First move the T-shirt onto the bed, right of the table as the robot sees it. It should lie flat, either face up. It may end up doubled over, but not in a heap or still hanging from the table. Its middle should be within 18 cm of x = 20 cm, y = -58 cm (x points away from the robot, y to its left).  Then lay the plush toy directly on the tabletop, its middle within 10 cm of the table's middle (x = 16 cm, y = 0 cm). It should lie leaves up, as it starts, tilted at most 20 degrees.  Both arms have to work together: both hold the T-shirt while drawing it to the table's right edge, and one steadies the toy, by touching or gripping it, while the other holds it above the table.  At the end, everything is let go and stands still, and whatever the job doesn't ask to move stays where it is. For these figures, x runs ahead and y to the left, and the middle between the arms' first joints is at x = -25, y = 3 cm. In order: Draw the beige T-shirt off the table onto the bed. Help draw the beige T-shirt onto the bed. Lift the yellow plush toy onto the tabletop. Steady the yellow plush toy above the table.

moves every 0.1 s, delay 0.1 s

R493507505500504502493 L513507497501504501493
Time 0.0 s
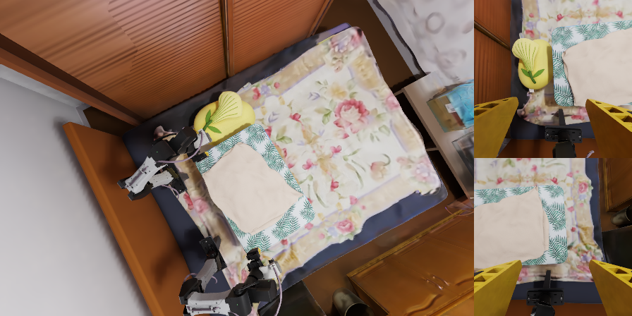C585 R531739153544587522547499412094 L459739287542588523546501411094

R487514510501508505493 L526514494502508501493
R482517512501512506500 L536521491503511503500
R486508507502513503500 L526520493501508504500
R486507506502515502493 L525520494502508504493
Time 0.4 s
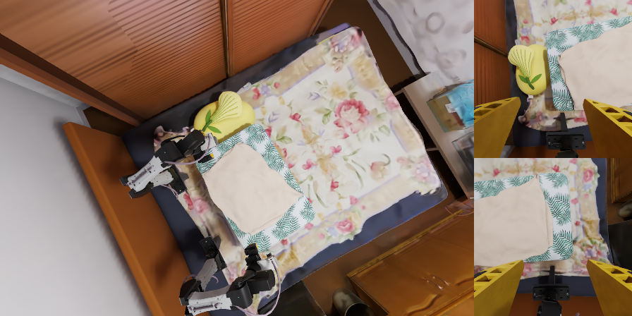C585 R527746156537591520544501410087 L467743285544588521537504407088

R484510508502516502493 L529519494503509503493
R482514511502517504500 L535522491504511503500
R488508506502515502500 L526520493502509504500
R488508506502516502493 L525520493503509504493
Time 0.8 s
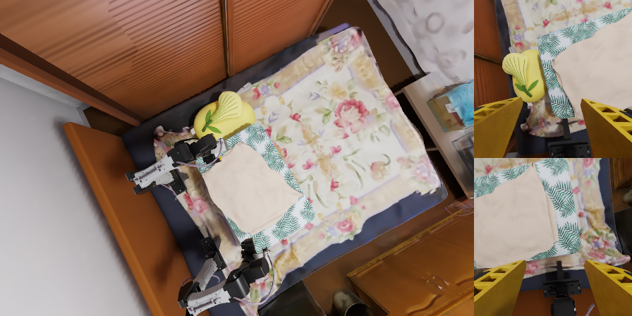C585 R521751160533593515534504406081 L477748282544588519527507404081

R485510507502517503493 L529519493504510503493
R482514510503518504500 L535523491504512504500
R487509506503516502500 L526521493503510504500
R487509506503516502493 L526520494503510504493
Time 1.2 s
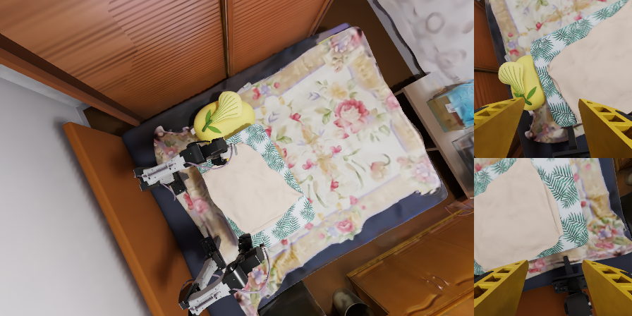C585 R516757164528595511522505402074 L487754280544588516516510402075

R486510508502516503493 L530518493504511502493
R483513511502517504500 L537521490504513503500
R488510508502515503500 L529515492504511502500
R489512508502516503492 L530511493504511501492
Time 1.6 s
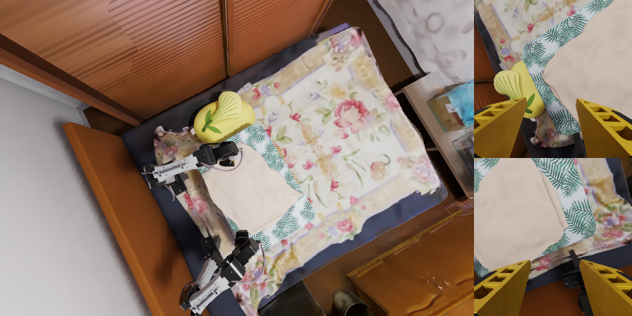C585 R510761168524597509509507401068 L496763277541590513504513401068

R487515510501517504492 L535507494505511499492
R485519513501518505500 L542511492505513499500
R490514510501515504500 L532510493504511500500
R490515510502516504492 L531511493504511500492
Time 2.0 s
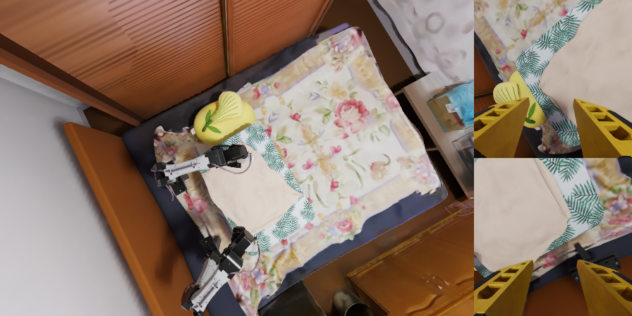C585 R505767171519598506496507400060 L506768275540591511492516402061

R487517512502516504491 L535509493505512499492
R483521514502516506500 L542512491505514499500
R487516511501514505500 L532511492504511500500
R487516512502514506491 L532512493504511500490
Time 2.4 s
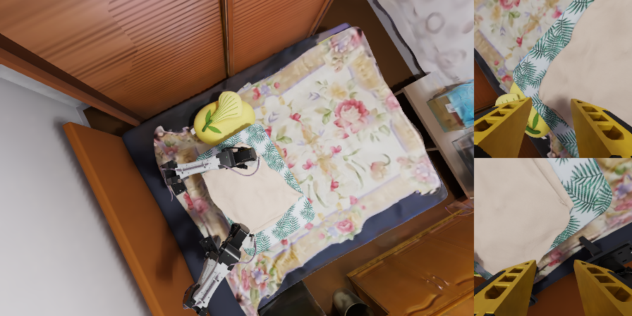C585 R500773175515599504483506402052 L516774273540591509480519404053

R485518514502515506491 L536512493505512499490
R482523515502516507495 L541515491505513499495
R485517511501514506500 L531514491504511500500
R485518511501514505500 L531516492504511500500
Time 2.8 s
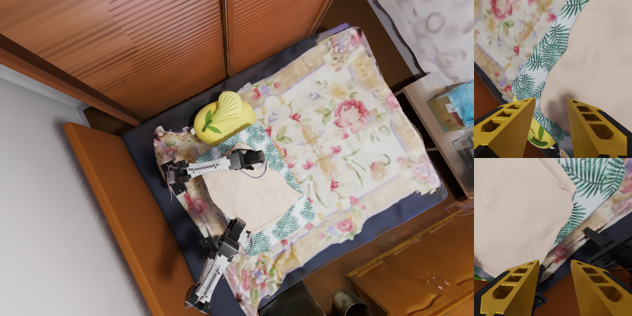C585 R496779179510599503471506404042 L526780270539592508469521408043

R485520513501514505500 L534515492504512499500
R482526514501515506500 L539520491504513499500
R486520510500513505500 L529518491503511500500
R486521508500514505500 L526521490503511501500
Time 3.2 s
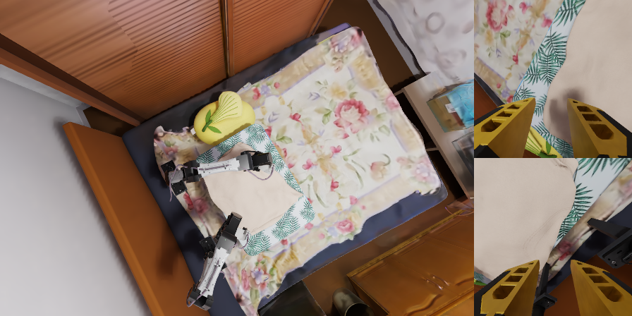C585 R491786183505600502460504408042 L536787269539592507458524412043

R487525510500514504500 L528522491504512500500
R485530510499514504500 L531526490504513500500
R487524507498512503500 L523524490503511501500
R490521505498511503500 L519523491503509501500
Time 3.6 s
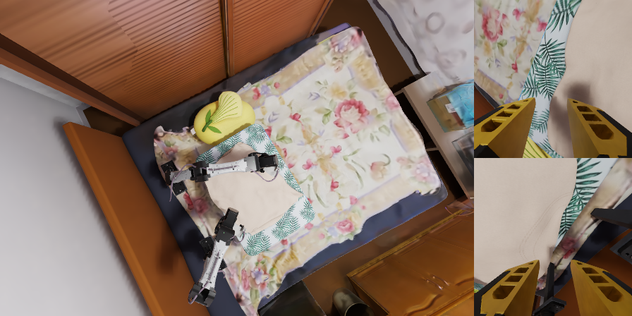C585 R487795186502600501450502414042 L544795267538592506449526418043

R493519505499510502500 L517517493502508500500
R493519504499509501500 L516515494502507499500
R493516503499508501500 L513515494502506499500
R494513503499507501500 L512513493502506499500
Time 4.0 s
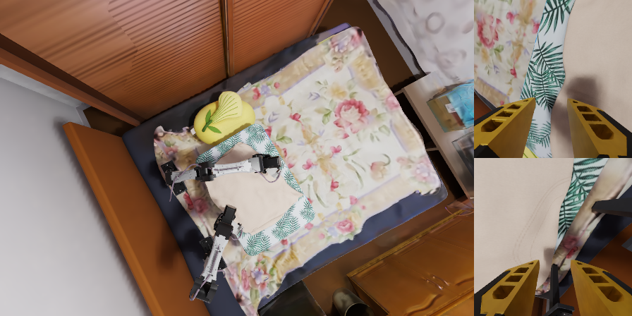C585 R484801187501600500443500418042 L548802266537593505443527423043

R496510503499506501500 L512510493501505499500
R496509502499505501500 L512508494501504498500
R496509502500504501500 L510508495501504499500
R496509502500503501500 L510508495501504499500
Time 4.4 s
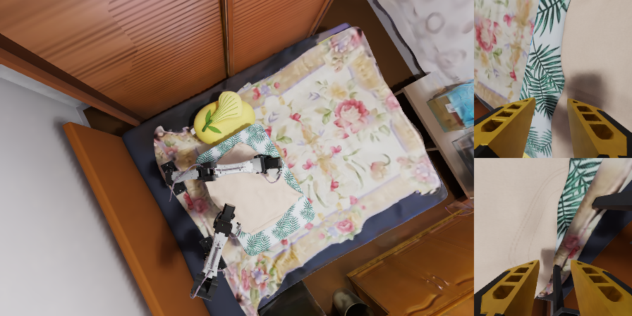C585 R483804188500600499438499421042 L550805265537593505440528426043

R496509502499503501500 L510509494501504499500
R497506502 L507508494
R497504502 L505505494
R498502502 L505503495
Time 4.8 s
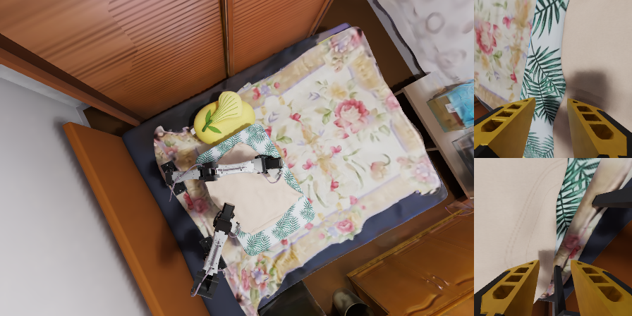C585 R483807188500600498437498423042 L551807265537593505438529427043

R499502502 L505501495
R499501501 L505501496
L505501496
L503503496
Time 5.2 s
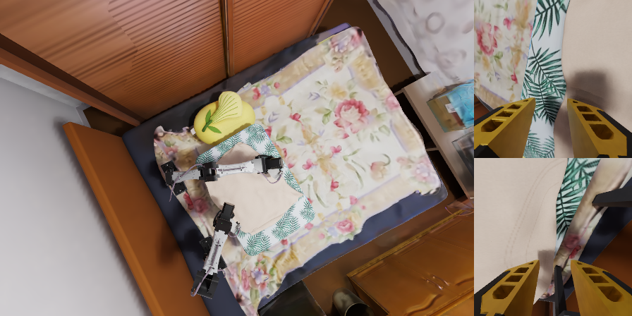C585 R483807188500600498436498423042 L552807265538592505437530428043

L501503497
L501501498
hold
hold
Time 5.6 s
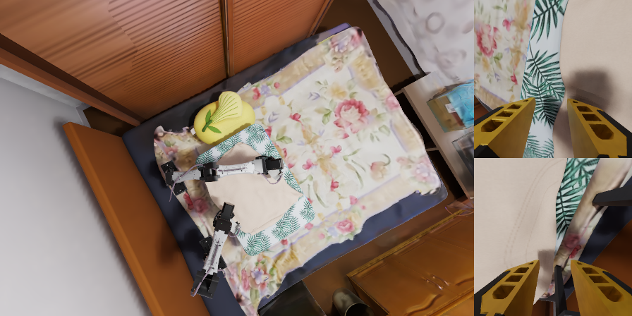C585 R482807189499600498436498423042 L552808264538592505437530428043

hold
hold
R499508499 L500508500
R499515499 L500515500
R498517497 L498520500
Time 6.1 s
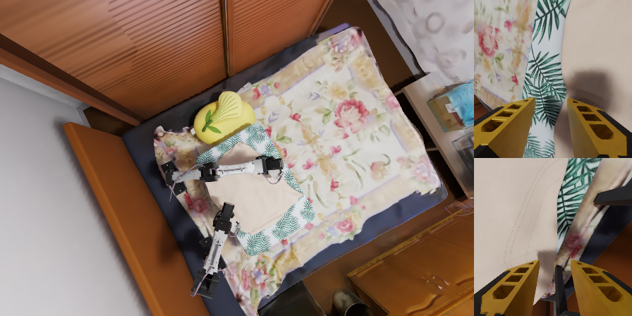C585 R482808189500600499436499423042 L554808264540592505438531428043

R498512496 L493521500499500504500
R499509498 L494518500499500503500
R500508499 L495517500
R500509499 L494519500
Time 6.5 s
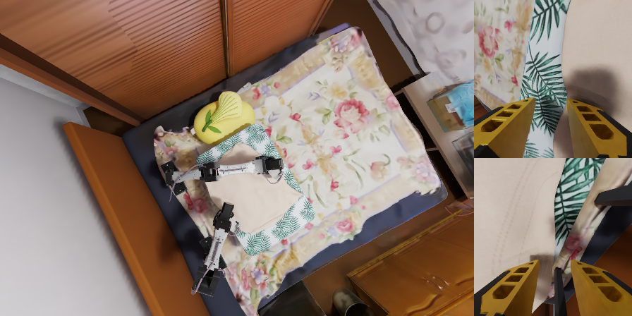C585 R482813188499600499436499423042 L554811264540591505438531428043

R500508499 L493519499499500503500
R500508499 L494518500
R500510499 L493520500499500503500
R499510498 L491519499499500504500
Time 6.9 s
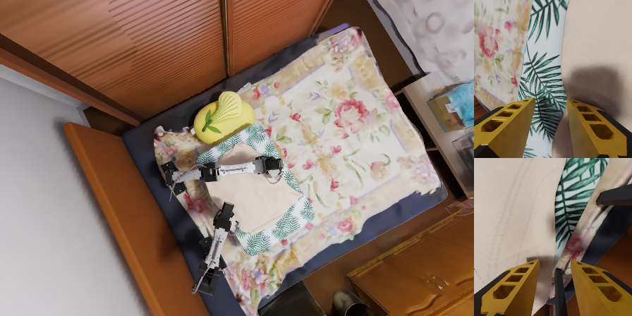C585 R482815189500600499436499423042 L555813264542591505438532428043

R499508497 L490518499499500505500
R499507497 L489518499499500505500
R499507497 L489517499499500505500
R499507497 L489517499499499505500
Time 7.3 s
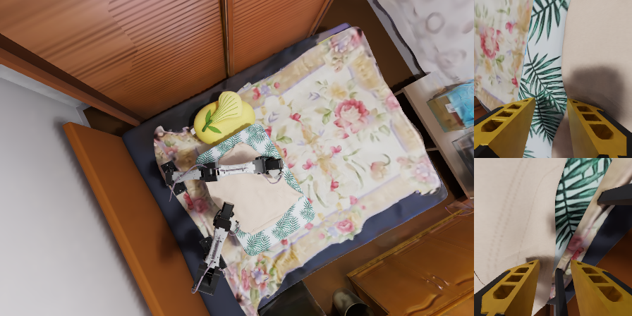C585 R482815189500600500436500423042 L555813264542591505438533428043

R499507497498500500460 L489517499499500505460
R499507497498500500460 L489517499499500505460
R495508491496500503483 L491514504501499504483
R495507491496498502491 L491512504500498504492
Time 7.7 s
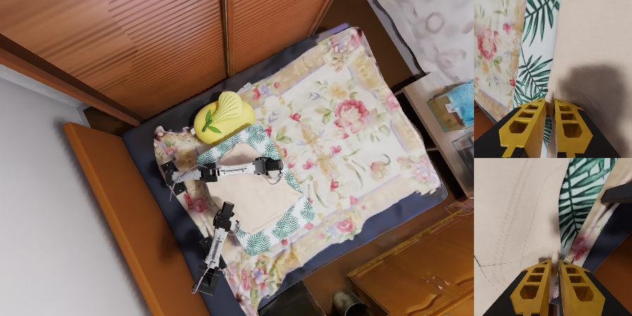C585 R483815190502600502434503425009 L555815263541591503437531429009

R495507491496498502491 L491511505500498504492
R496507491496497502491 L492510504500499504492
R495506491496497502491 L492510503500499504492
R495507491496497502491 L492510502500499504492
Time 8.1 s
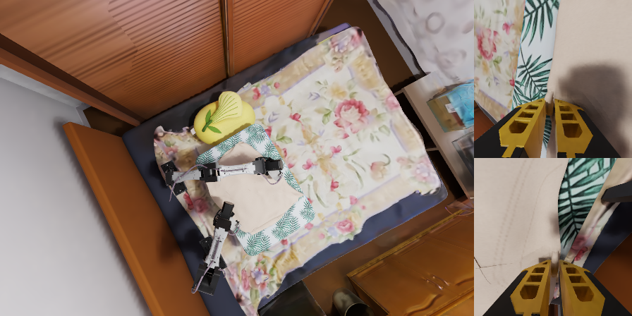C585 R483815190502600502433503425009 L555815263541591503437531429009

R496506491496497502491 L492510502500499504492
R496506491496496502491 L493509502500499504492
R495506491496496502491 L493509502500499504492
R496506491496496502491 L493509503501499503492
R496506491496496502491 L494509502500499503492
R496507492496496502491 L492510502500499504492
R507500484497493502491 L491503494498496504492
R518494476496489502491 L491496486497493503492
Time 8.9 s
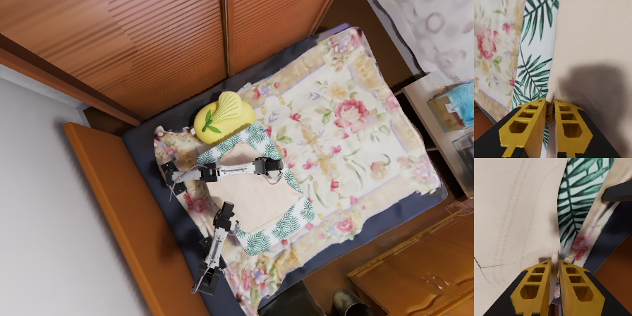C585 R483815190501600502433502426009 L555815263541591504437531429009

R527487470497485501491 L489490481495490502492
R523489475498486499491 L490489481495492502492
R525488476500485498492 L493488476494493501492
R529487474501485497492 L495485472493493500492
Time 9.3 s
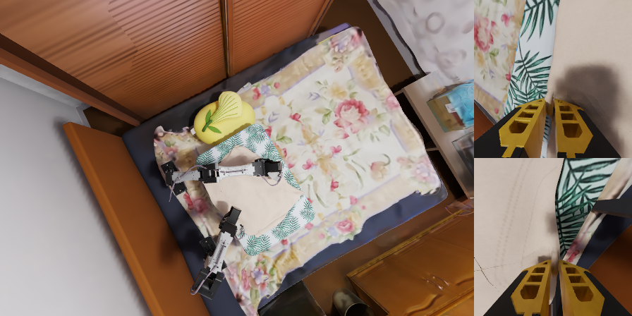C585 R488813182497600498438497421009 L553815261539592506444529423009

R533485470502483497492 L494483466491492500492
R527487478502486496492 L495483468492494500492
R527489478502486496492 L496482467492494499492
R530489476503485495492 L497481466491494499492
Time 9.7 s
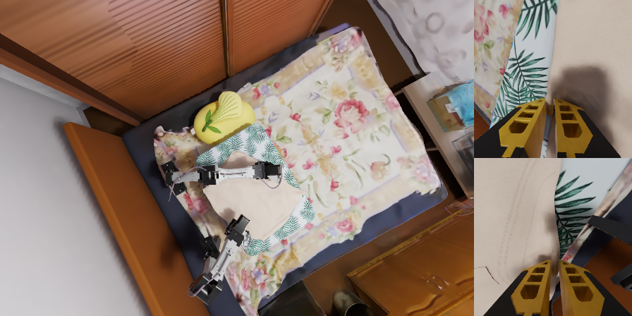C585 R495811172495600496446494416009 L551815258537593506451525416009

R533489470503483495492 L497480461490493499492
R527489477503486495492 L499480464491495498492
R528490477502485495492 L499479463490495498492
R530490475503485496492 L499478460490495498492
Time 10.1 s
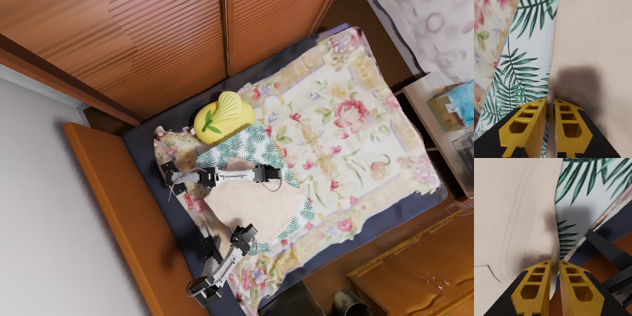C585 R502811163495600497455495411009 L550815253535594506459521411009

R533490470503483496492 L498478457489493497492
R527490479503485495492 L500478461490495497492
R529489480502484495492 L498478461490495497492
R533489478503483495492 L499477461489494497492
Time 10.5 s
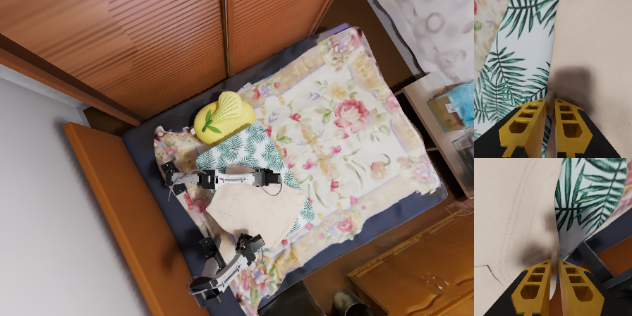C585 R509810152495600496464495407009 L548815247532594505467516407009

R539489474503482496492 L498477457489492497492
R533490482503483496492 L499477462490494497492
R534490482503483496492 L499477462489494497492
R536489480503482496492 L498476460489493497492
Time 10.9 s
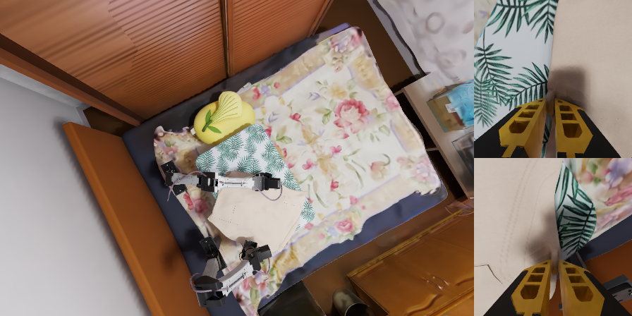C585 R517810143495600496472495404009 L547815240531595503476511404009

R540490476504480496492 L498476456488492497492
R532491483503483496492 L498476460489494497492
R533491482503482496492 L498476458489494497492
R536491480503482496492 L498476456488493496492
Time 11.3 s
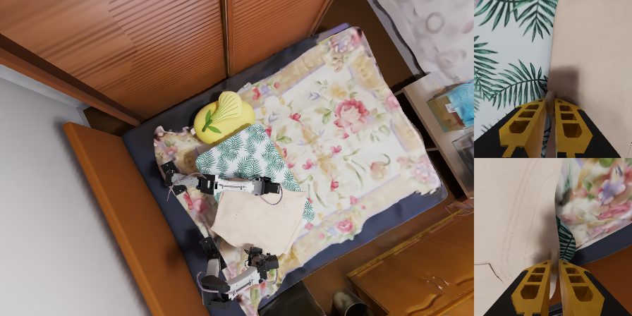C585 R524810135495600497481496402009 L545815235530595502484507402009

R540491477504480497492 L499475452487491496492
R532492483503482497492 L499475456489494496492
R533491483503482497492 L500475455488494496492
R535492481503482497492 L500475453488493496492
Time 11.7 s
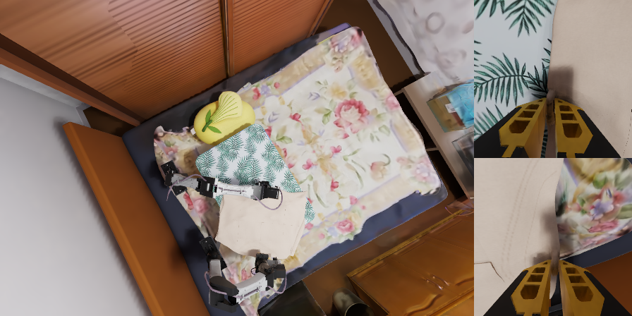C585 R534809127496600497492496400009 L544815228529596501495502400009

R540492477504481497492 L500474449487492495492
R530493484504483498492 L501474453488495495492
R531492484504483498492 L501474452487495494492
R534492483503482498492 L501474451487494494492
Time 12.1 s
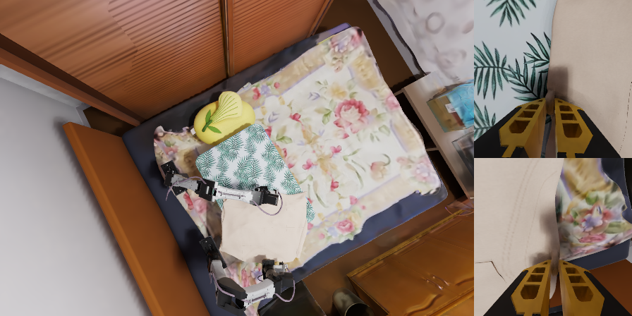C585 R543809118497600497503497400009 L543815220529596499505497400009

R539493479503480497492 L501474447486492494492
R530494485503483498492 L500473453487495495492
R530493484503483497492 L502473451486495494492
R533493482503483497492 L503473450486494493492
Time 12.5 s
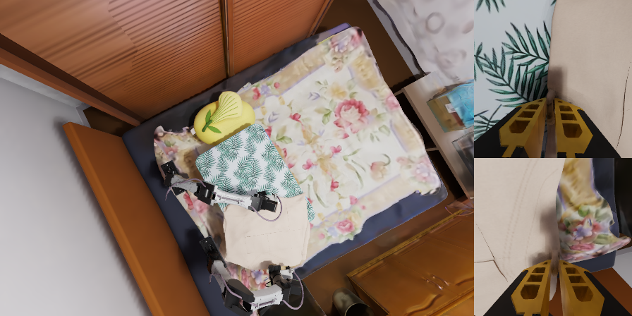C585 R553809111498600496514497401009 L542815212530595496515492401009

R538494478502481496492 L504473446485493492492
R529495484502483497492 L503474453487495493492
R529495484502484496492 L503474453486496493492
R532493480501484495492 L505475452486495493492
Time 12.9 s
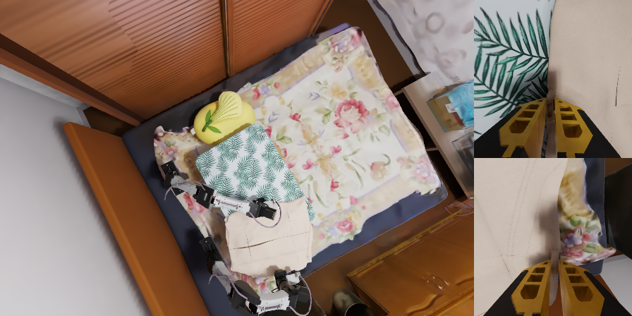C585 R562809104500600496524496403009 L542814201534594491523483404009

R539493475500483494492 L506475451485494492492
R530492479500485495492 L505476460488496493492
R530493477499486493492 L506478459488496492492
R534492474499486492492 L507481458488496492492
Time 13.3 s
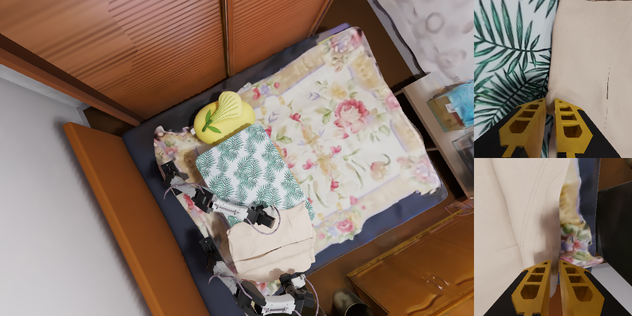C585 R571810098502600496534495406009 L543812189540590484529471409009

R539493469498485491492 L508482454487495491492
R530493474498487492492 L504486464490496494492
R527500476498488493492 L505490464490497494492
R530505475498488492492 L508493463489497493492
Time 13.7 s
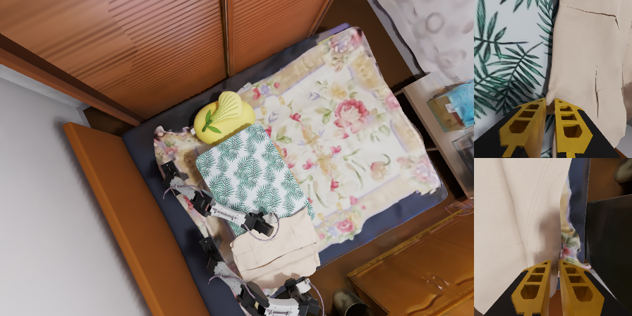C585 R579811090507600494541492409009 L545809177548585477532459415009

R534511470497487491492 L511492458488497491492
R525507476498489493492 L506493467491499494492
R520512479498491494492 L507490471493500493492
R521516481498492493492 L512486473493501491492
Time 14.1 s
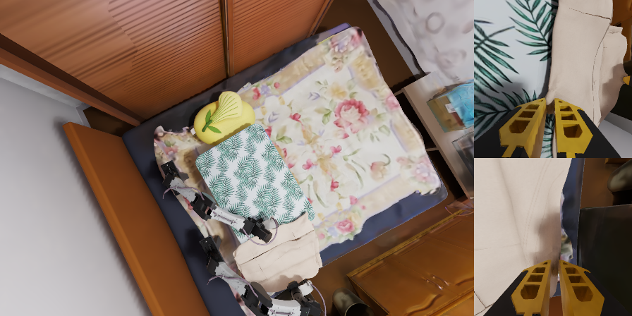C585 R586819083512599493548488413009 L546811166553579470532448421009

R521523478498494493492 L516483470492501489492
R514518481498496495492 L513482475493501490492
R512520480498496495492 L512481476493502490522
R515521478497496494492 L514480477493502489522
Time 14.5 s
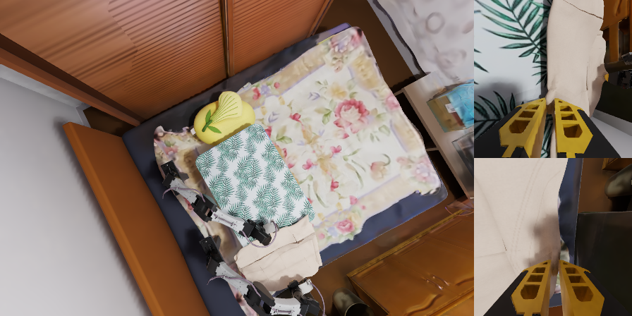C585 R590827080516598492548485414009 L549811160558574466529442424012

R513522479497496495492 L513483480494501490515
R513523473496498493492 L510483483495501492500
R519518467494498489492 L509478485495501493500
R518509469495499489492 L510474488495500493500
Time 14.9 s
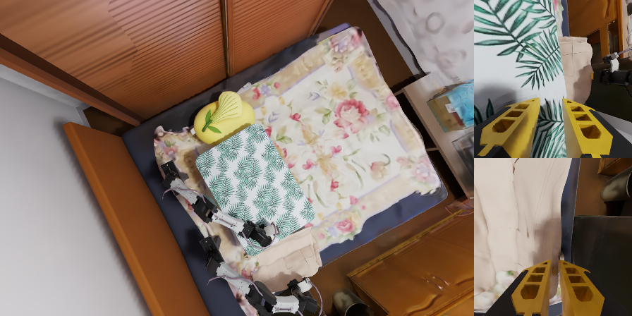C585 R596838073525596487549476416009 L551812156561569462524438426030

R512516472496499492492 L509471491495500493507
R513523471495498491492 L506471494496500493507
R516527468494498489492 L504470495496500494500
R510519476496498493492 L502472497497500495500
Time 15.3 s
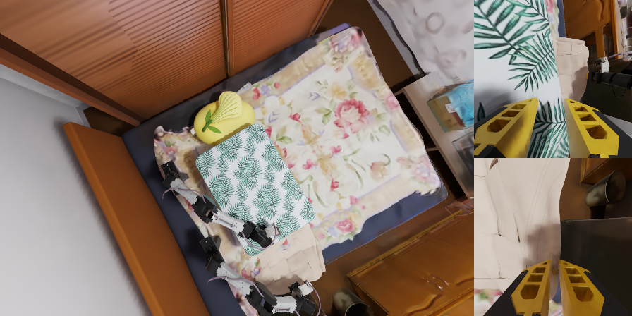C585 R600844065534592482545467417009 L552811155563567461523436427036

R508522480496498494492 L500465499497500495500
R513524479494497492492 L499456501496500494500
R516528475493498490492 L498451503496500494500
R510520479495498493492 L501450502496500493500
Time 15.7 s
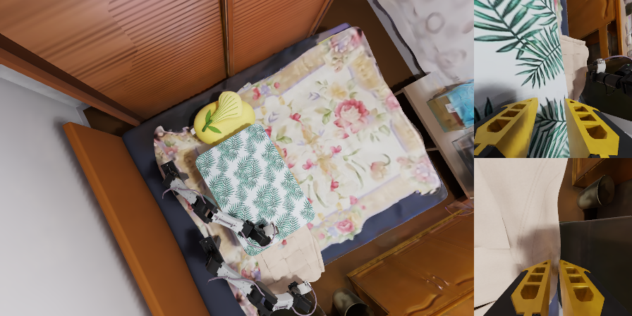C585 R603856059543587477542458419009 L549813157561569462525438426036

R507523482496498494492 L500443505495500492514
R507526483495498492492 L497439510495500492514
R508531485495498491492 L494435512495500492507
R504526488496498495492 L499436509495500491500
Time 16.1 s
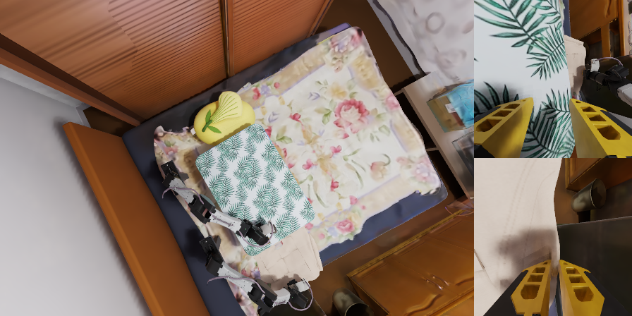C585 R605864056549583473538452421009 L545810159561570462525438425050

R503523489497498496492 L501440510495500491510
R506516488497499495492 L501447511495500492510
R506515490497498495492 L499451511496500493505
R504513492497498495492 L501451510496500493500
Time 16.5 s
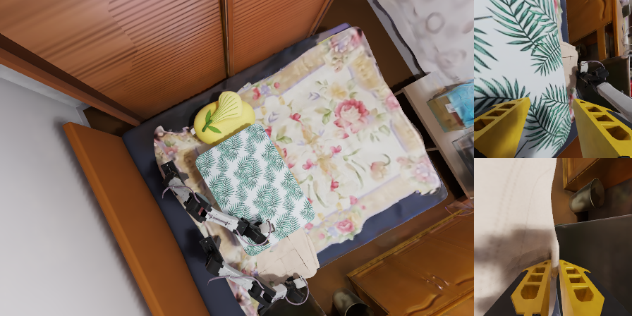C585 R605874055552580470536448423009 L542804162561569462525437426060

R503511492498498496492 L502450507496501492500
R502509492498498497492 L503451506496501491500
R502509493499498497492 L504452505496501492500
R502509493499498497492 L504454505496500492500
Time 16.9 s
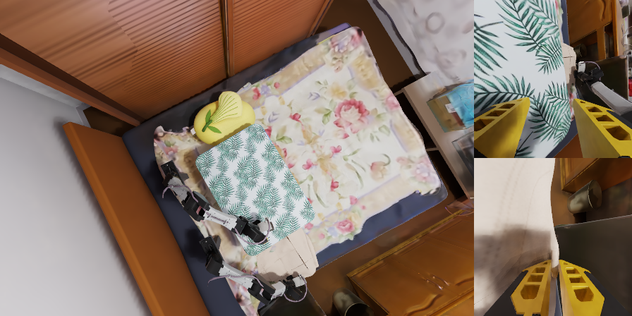C585 R606878055555578469534445424009 L541802164561569461524437426060

R502509493499498498492 L503454506496500492500
R501509493499498497492 L503455506496500492500
R501506494499498497492 L505455505496500492500
R500504494 L506456503496500492500
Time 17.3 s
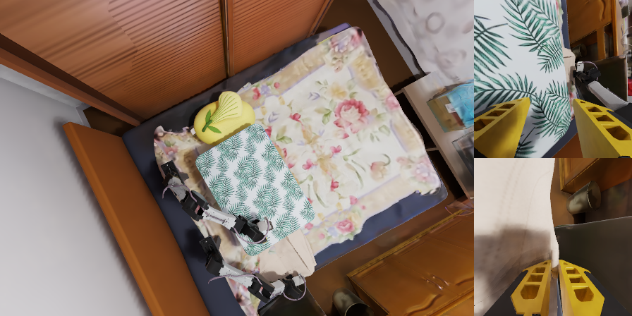C585 R607880054556577468534444425009 L539801165561569462525437426060

R500503494 L507458502496500492500
R500502494 L506459502496500492500
R500502494 L506459502496500492500
R499502495 L507459502496500492500
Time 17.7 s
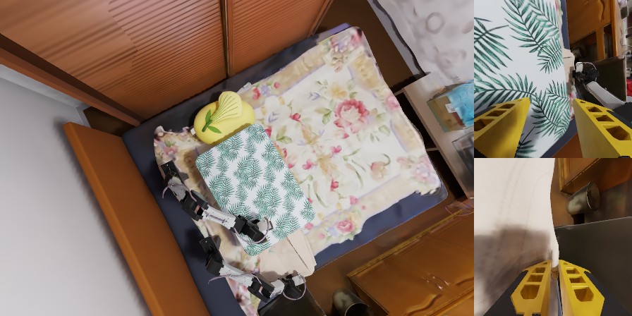C585 R607881054557576468534443425009 L539800165562569461524437427060

R499501496 L507462501497500493500
R499501498 L505473501498501495500
L503487499
L502496498
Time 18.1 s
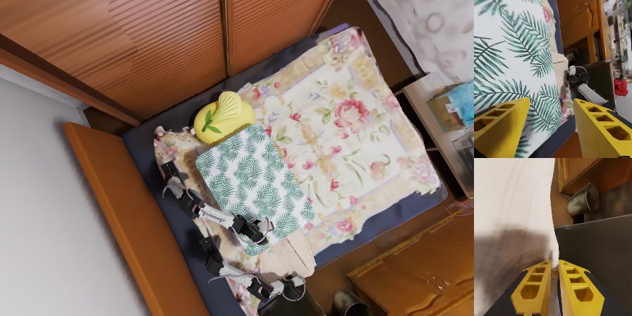C585 R607881053558575469534443425009 L541791166565564460521434428060

L502497498
L502497498
L502497498
hold
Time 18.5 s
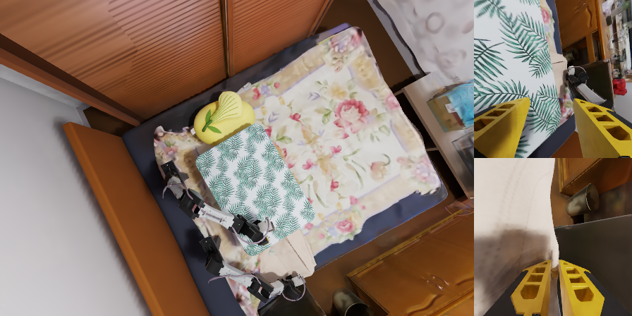C585 R607881053558575469534443425009 L541789166566563459519433428060

L500502500
L500503500
L499504500
L500503500
L500503500
L500503500
L500503500
L500503500
L500503500
L500503500
L500503500
L500503500
R500500500500501501514 L493502513502499502500
